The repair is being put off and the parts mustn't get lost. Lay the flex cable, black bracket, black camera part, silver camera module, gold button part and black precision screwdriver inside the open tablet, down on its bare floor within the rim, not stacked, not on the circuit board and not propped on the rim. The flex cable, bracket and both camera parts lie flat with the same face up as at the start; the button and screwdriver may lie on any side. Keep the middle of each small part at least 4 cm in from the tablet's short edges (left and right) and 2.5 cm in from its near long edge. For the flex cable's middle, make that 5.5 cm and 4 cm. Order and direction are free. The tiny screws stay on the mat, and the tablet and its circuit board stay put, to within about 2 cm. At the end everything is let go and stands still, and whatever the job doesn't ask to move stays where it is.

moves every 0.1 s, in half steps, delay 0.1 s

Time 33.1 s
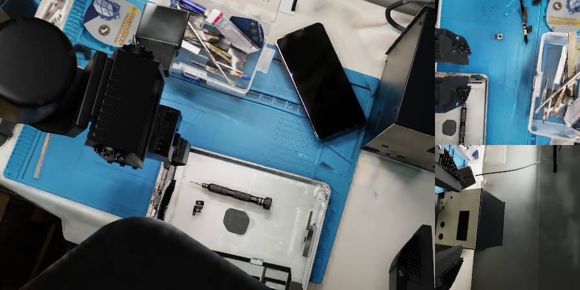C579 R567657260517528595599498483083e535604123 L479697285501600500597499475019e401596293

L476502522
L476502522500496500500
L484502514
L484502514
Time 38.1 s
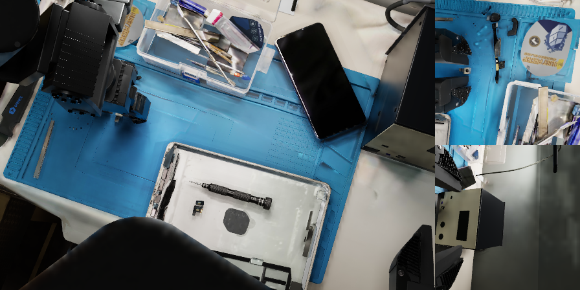C579 R567657260517528595599498483083e535604123 L465708301500600500598500480019e396596290

L500504500500500500495
L501502502500500500495
L501500502500500500494
L500500500500500500494
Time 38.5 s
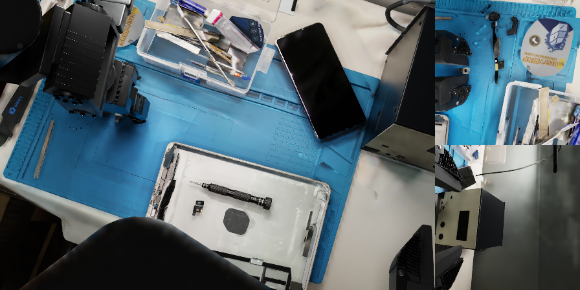C579 R567657260517528595599498483083e535604123 L465709301500600500598500480016e396596290

L500500500500500500494
L498500501500500500495
L498500501500500500495
L498500501500500500495
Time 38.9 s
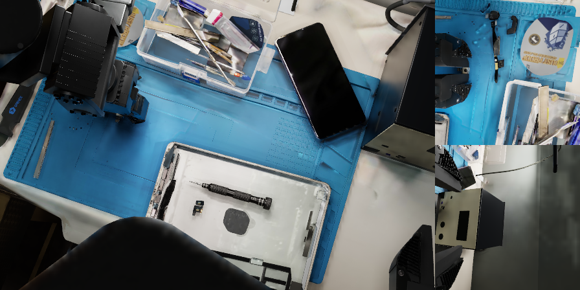C579 R567657260517528595599498483083e535604123 L466709301501600500598499480010e396596290

L498500501500500500495
L498500501500500500495
L498500501500500500507
hold
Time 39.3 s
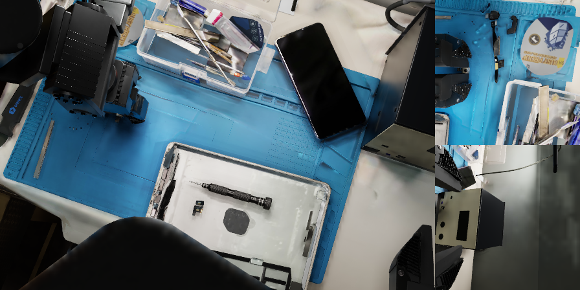C579 R567657260517528595599498483083e535604123 L466709301501600500598499480009e396596290

hold
hold
L503486497500502500500
L509472495500506500500
L537458480499520498500
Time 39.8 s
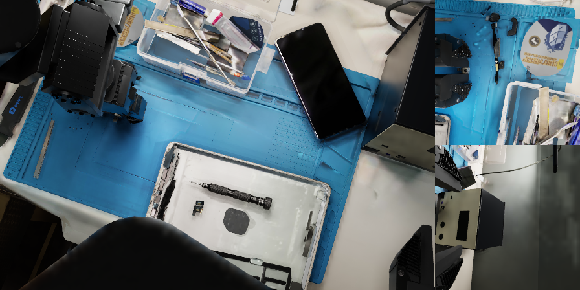C579 R567657260517528595599498483083e535604123 L465708301500600500598500479010e396595290

L560452471499530498500
L556466473499526498500
L539482483499518498500
L528490483500514500500
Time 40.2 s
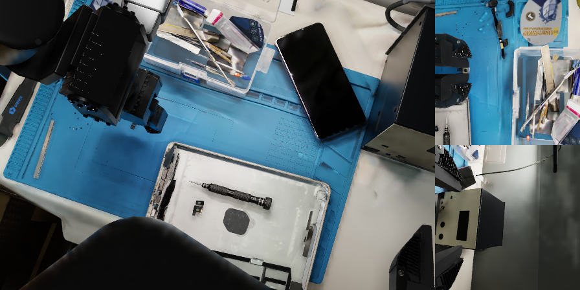C579 R567657260517528595599498483083e535604123 L474701296500600500593500463010e401594293

L530488484500512500500e517512506
L532488484499512498500e517512506
L532490482499514498500
L521494488502510499500
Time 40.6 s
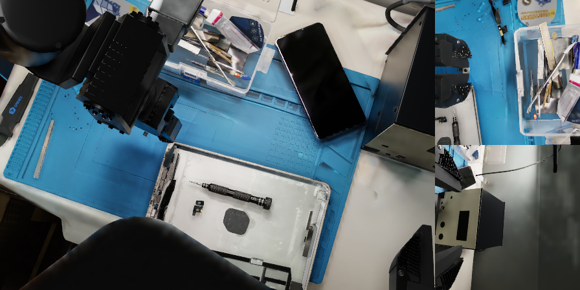C579 R567657260517528595599498483083e535604123 L478699293500600499589500455010e404595295

L522494490502508499500
L527492486499510498500
L532492484499514498500
L531492486499514498500
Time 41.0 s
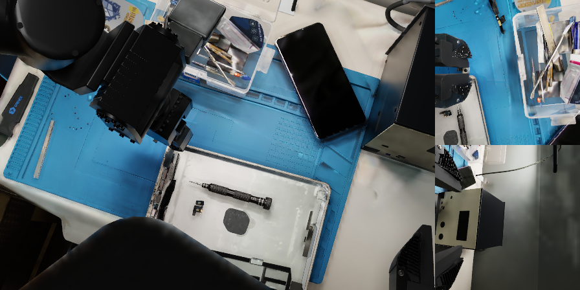C579 R567657260517528595599498483083e535604123 L482698291500600500586500449010e408596297

L531494486500512500500
L531494486500512500500
L522494490499508498500
L520494490499508498500e513510501
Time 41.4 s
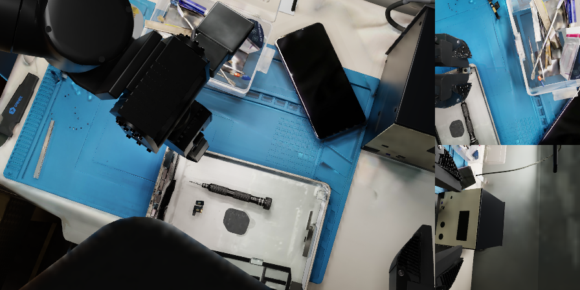C579 R567657260517528595599498483083e535604123 L488698288500600500581500442010e414596299

L525496486500512500500
L532496482500514500500
L532496484502512499500
L530496484501512497500
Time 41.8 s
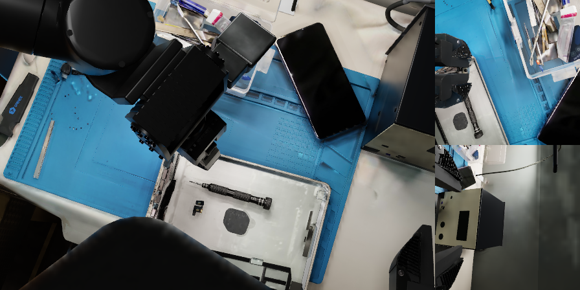C579 R567657260517528595599498483083e535604123 L492697285500600500577500436010e418598300

L530496484499512498500
L520498490500508500500
L522498490500508500500
L525498486500512500500
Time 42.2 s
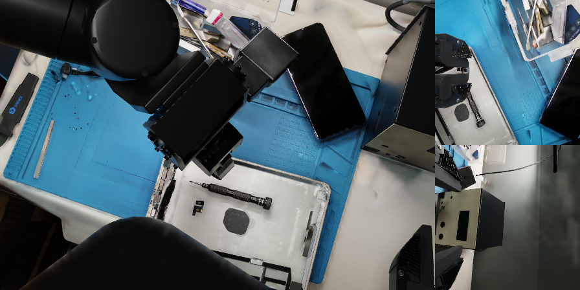C579 R567657260517528595599498483083e535604123 L496697283500600500572500430010e423598301

L530498483499514498500
L530498484499512498500
L529498487500512500500
L530498484500512500500
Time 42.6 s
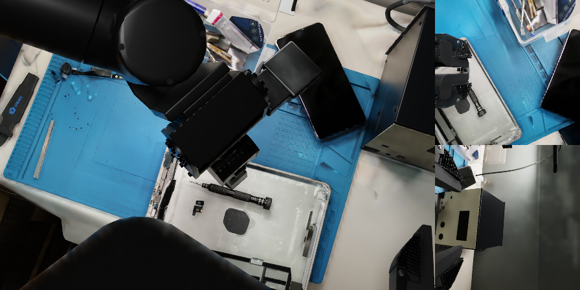C579 R567657260517528595599498483083e535604123 L501697280500600500566499425010e429599302

L521498488500508500500e519512499
L521498488499508498500e518514497
L526500484499512498500
L532500482499514498500
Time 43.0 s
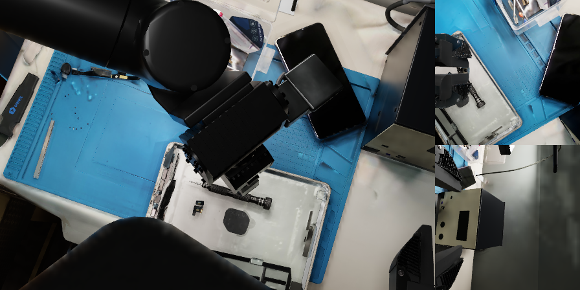C579 R567657260517528595599498483083e535604123 L505697278500600500560500420010e434600302

L530502483500512500500
L529502485500512500500
L528502483500514500500
L521500488500508500500
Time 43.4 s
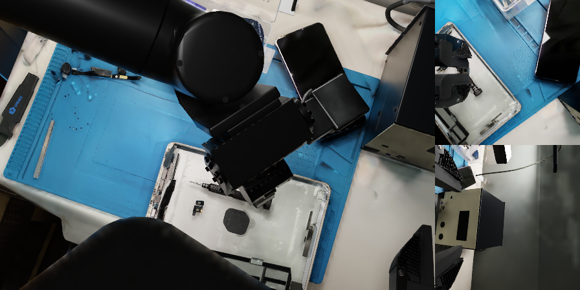C579 R567657260517528595599498483083e535604123 L511698275500600500553500415010e441601302

L521500488499508498500
L523504487499510498500
L528504483500512500500
L528506483500514500500e533518490
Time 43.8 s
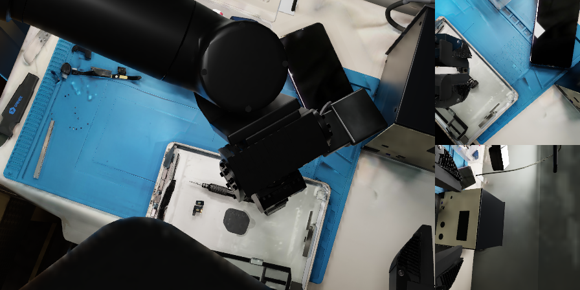C579 R567657260517528595599498483083e535604123 L515698273500600500547499412010e446602301

L527506481500512500500e528520490
L522504485499508498500
L520502486499508498500
L519506489500508500500
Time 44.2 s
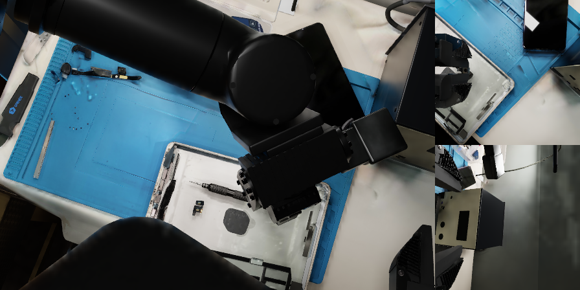C579 R567657260517528595599498483083e535604123 L519700270500600500540500408010e452604300

L520506486500510500500
L517506489500508500500e515518490
L515506490499506498500e511520489
L515506488497506499500
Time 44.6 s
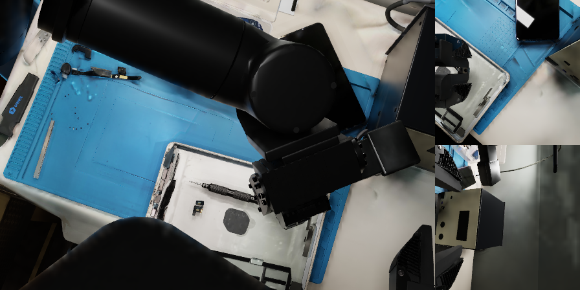C579 R567657260517528595599498483083e535604123 L522701269500600500535500406010e456605298

L515502488497506499500
L512504493500504500500
L509506495500504500500
L508506493500506500500e505520490
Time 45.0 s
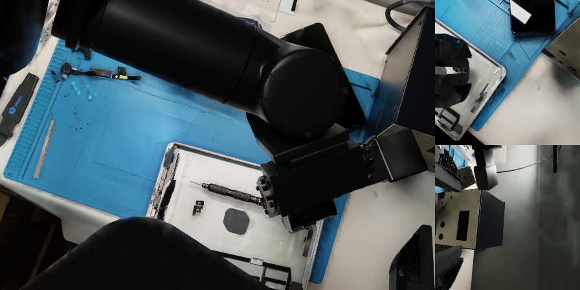C579 R567657260517528595599498483083e535604123 L524702268500600500532500405010e458607297

L508506493e502524489
L512506487497504499500
L512504491
L511504494499504498500
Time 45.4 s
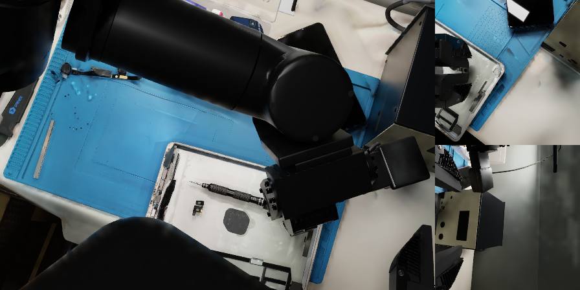C579 R567657260517528595599498483083e535604123 L525704267500600500528500404010e459610295

L509504495
L506504493
L504506494e498520490
L504508494e498522488
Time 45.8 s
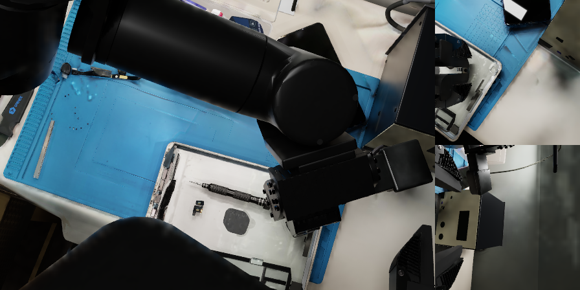C579 R567657260517528595599498483083e535604123 L526705267500600500527500404010e460610295

L505506492
L503502497499500498514
L503502497500500500511
L503502497500500500508
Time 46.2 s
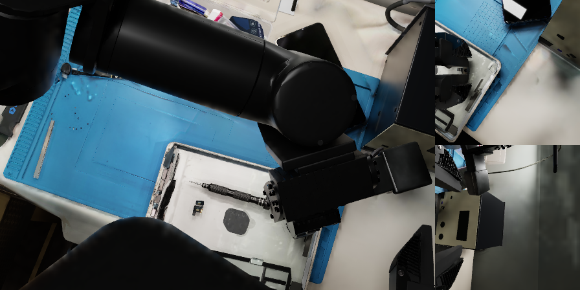C579 R567657260517528595599498483083e535604123 L526706267500600500527500404014e460613294

L502500493
L502500493
L502500493
L502500493
L502500493
L502500493
L502500493
L495486498497502499500
L488470502497504499500
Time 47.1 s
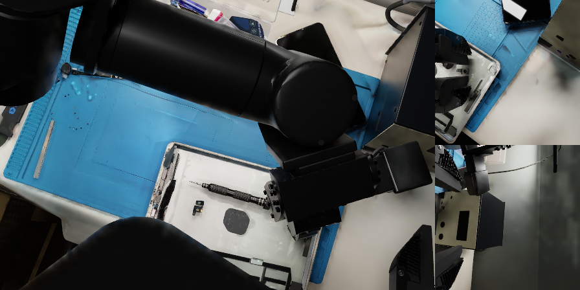C579 R567657260517528595599498483083e535604123 L526706267500600500527500404019e460612294

L483470513500504500500
L483478517502504499500
L480484516500504500500
L480486516499504498500e474502505
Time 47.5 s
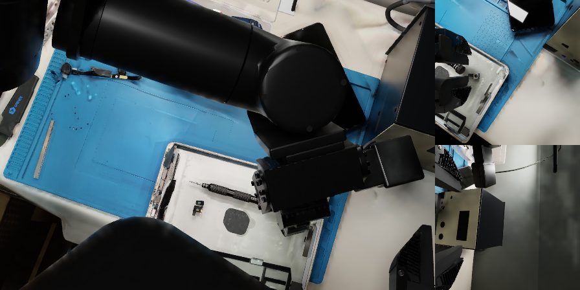C579 R567657260517528595599498483083e535604123 L522702269500600499524500403019e456610296

L480484516499504498500e472504504
L480486514499504498500
L488488509
L487490511500504500500
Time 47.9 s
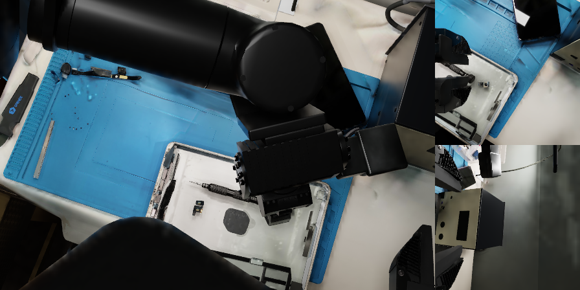C579 R567657260517528595599498483083e535604123 L517700272500600499522499402019e451610297

L481492513500506500500
L479492518
L478492517501504497500
L481490518
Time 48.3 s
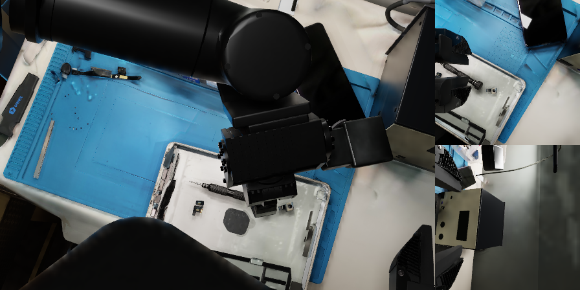C579 R567657260517528595599498483083e535604123 L513699274500600499519499402019e448609298

L478492517500504500500
L479492518500506500500
L486492514
L486492514501504497500
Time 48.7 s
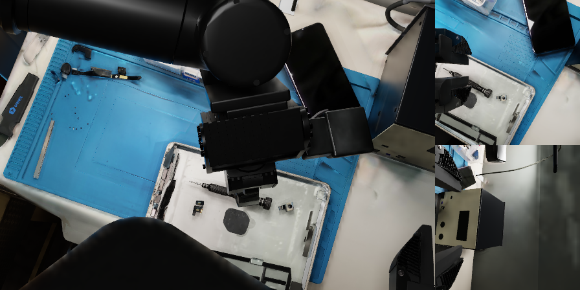C579 R567657260517528595599498483083e535604123 L508698278499600499516499401019e443608299

L481494513
L478494517500504500500
L478494517
L479494518501504497500
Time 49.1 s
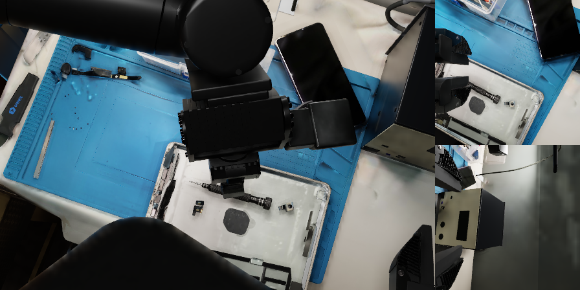C579 R567657260517528595599498483083e535604123 L504697280500600499513499401019e439607300

L479496518501506497500
L480496516
L485496512500504500500e488478509
L483496513e488474509
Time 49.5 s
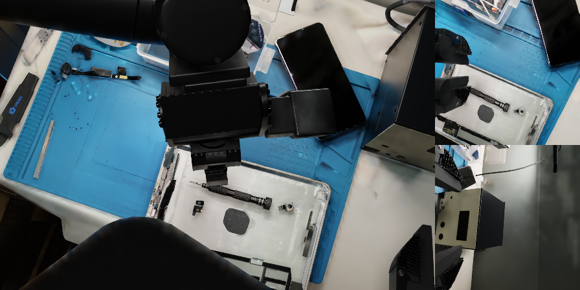C579 R567657260517528595599498483083e535604123 L499697284500600499510499401019e435606300

L480494520502504499500
L475496520502504499500
L478496517499506498500
L480496516e483476506
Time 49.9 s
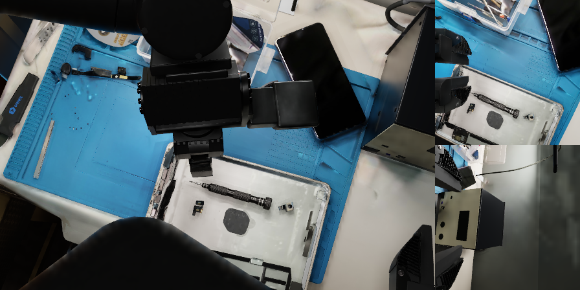C579 R567657260517528595599498483083e535604123 L494697287500600499507499400019e431602301

L479496518502504499500e484470508
L478496521503506501500
L482498515
L484498514502504499500
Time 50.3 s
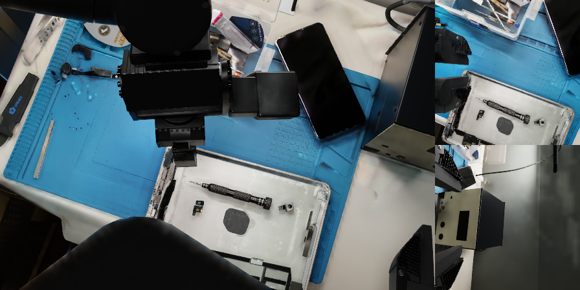C579 R567657260517528595599498483083e535604123 L490697290500600499504499400019e427599302

L482496515e482474503
L478498517499504498500e481470505
L476498522
L478498521502504499500
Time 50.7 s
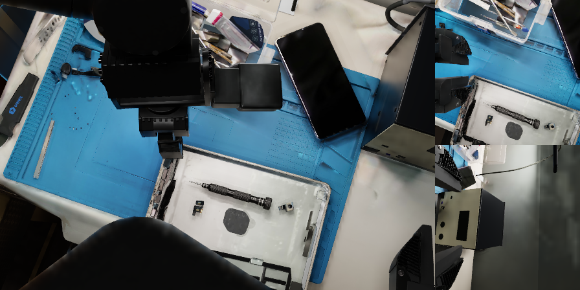C579 R567657260517528595599498483083e535604123 L485697293500600499502499400019e424595302

L478498517500506500500
L477498517500506500500e484474502
L482498515e488472502
L483498517502504499500
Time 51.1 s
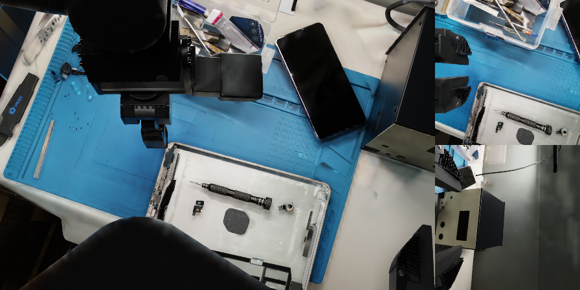C579 R567657260517528595599498483083e535604123 L481697296500600498499498400019e420593302

L480498516
L478500517502504499500
L479500518502506499500
L479500518
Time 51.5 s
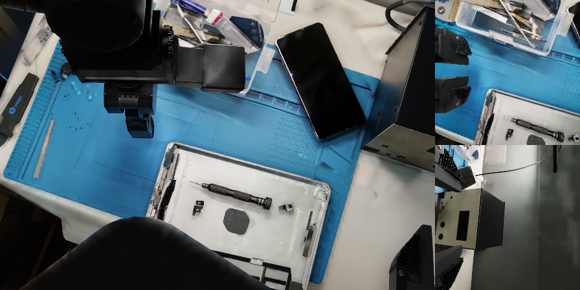C579 R567657260517528595599498483083e535604123 L476698300500600499496499400019e416590301

L479500518500504500500e484478497
L478500517500504500500e484478497
L482498515
L484500514502504499500
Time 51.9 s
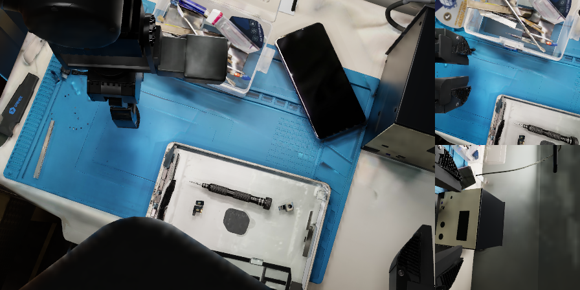C579 R567657260517528595599498483083e535604123 L472698303500600499493499400019e413587301

L485502516499506498500
L479502518
L479502518502504499500
L480502516
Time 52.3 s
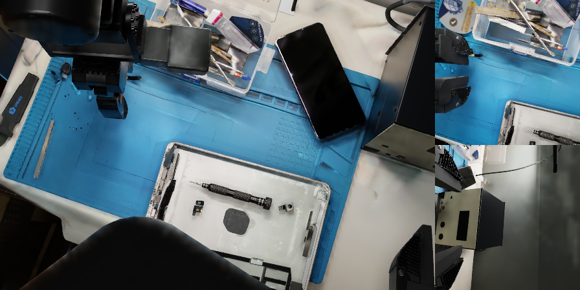C579 R567657260517528595599498483083e535604123 L467699307500600499490499400019e410585299

L484500514500504500500
L484500514500504500500
L492500512
L491502510499502498500
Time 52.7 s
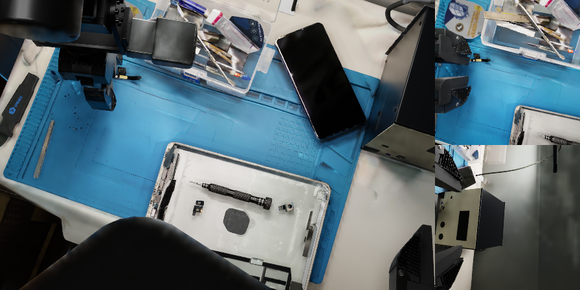C579 R567657260517528595599498483083e535604123 L464699310500600499488499401019e407584299

L493502511499504498500
L490502512
L492500512
L492500512502502499500
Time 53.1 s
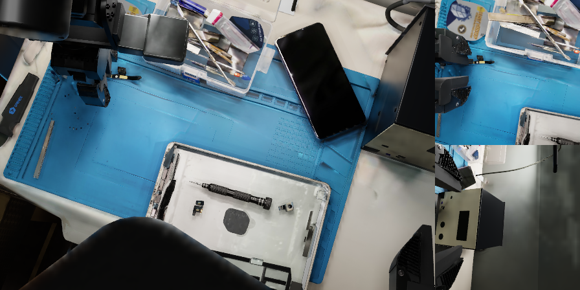C579 R567657260517528595599498483083e535604123 L462700311500600499486499401019e406583298

L493502511
L495502508
L495500508
L495500510500502500500
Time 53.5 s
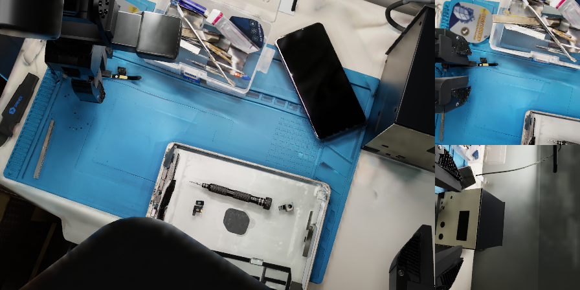C579 R567657260517528595599498483083e535604123 L460701313500600499485499401019e405582297

L495500510
L498500507
L500500506
L499502509
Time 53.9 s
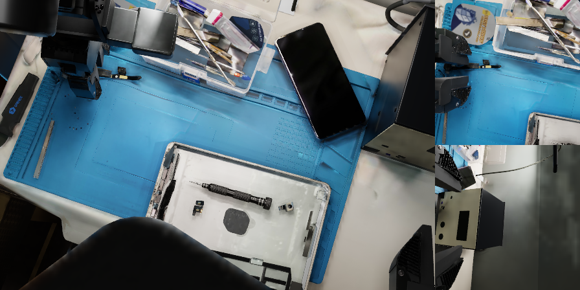C579 R567657260517528595599498483083e535604123 L459701314500600499484499401019e405582297

L497504510
L497504510
L499504509
L498504507500502500500
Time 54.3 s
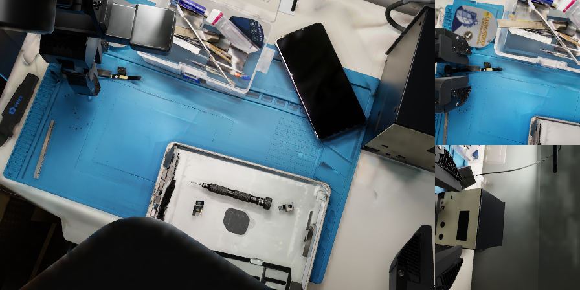C579 R567657260517528595599498483083e535604123 L458702315500600499484499401019e405582297

L501502504
hold
L505498502e495506498
L503498503e494506496
